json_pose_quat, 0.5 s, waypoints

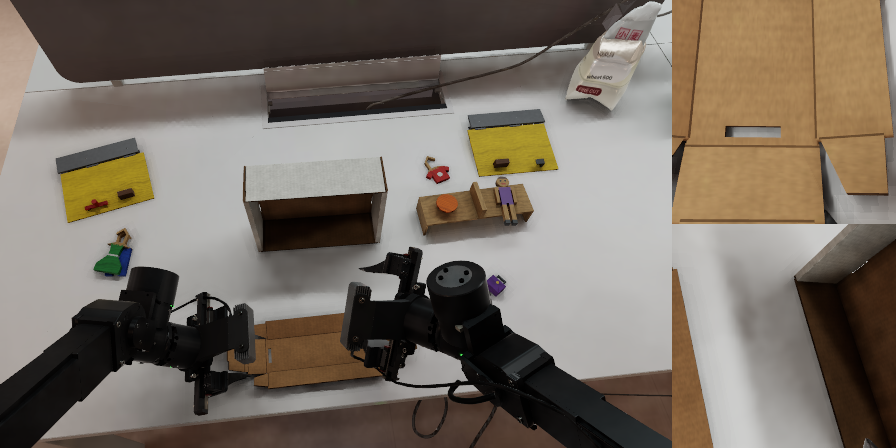R 398 -43 116, 53 64 -55, 83 -27 48, 79. L 358 138 12, 3 -63 -78, -100 -4 0, 52. Camera 155 7 756, 50 -3 -87, -8 -100 0
{"right": {"position": [0.398, -0.043, 0.116], "rotation": [0.062, -0.645, -0.600, -0.469], "gripper": 0.079}, "left": {"position": [0.358, 0.138, 0.012], "rotation": [0.230, 0.678, -0.655, 0.241], "gripper": 0.052}}

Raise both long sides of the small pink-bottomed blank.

{"right": {"position": [0.361, -0.047, 0.087], "rotation": [0.093, -0.619, -0.671, -0.398], "gripper": 0.088}, "left": {"position": [0.359, 0.138, 0.012], "rotation": [0.231, 0.679, -0.655, 0.240], "gripper": 0.011}}
